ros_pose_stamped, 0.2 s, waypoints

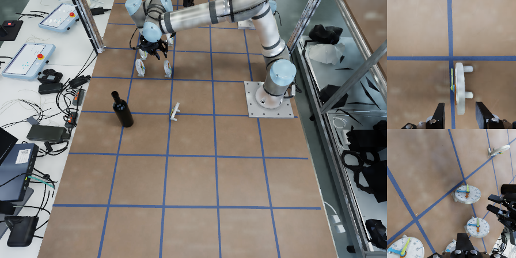R 487 -41 228, 30 64 -70, 30 64 71, 0. L 604 192 129, -32 -1 -95, 95 0 -32, 40. Camera 449 1126 1008, -3 -48 -88, -100 -2 4
right_pose: {position: {x: 0.4871, y: -0.0414, z: 0.2283}, orientation: {x: 0.202, y: 0.901, z: 0.376, w: 0.081}}
right_gripper: {position: 0.0000}
left_pose: {position: {x: 0.6043, y: 0.1920, z: 0.1286}, orientation: {x: -0.695, y: -0.700, z: 0.119, w: 0.111}}
left_gripper: {position: 0.0397}

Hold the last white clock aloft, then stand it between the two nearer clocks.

right_pose: {position: {x: 0.4873, y: -0.0413, z: 0.2282}, orientation: {x: 0.202, y: 0.901, z: 0.376, w: 0.081}}
right_gripper: {position: 0.0001}
left_pose: {position: {x: 0.6044, y: 0.1932, z: 0.1294}, orientation: {x: -0.696, y: -0.700, z: 0.118, w: 0.109}}
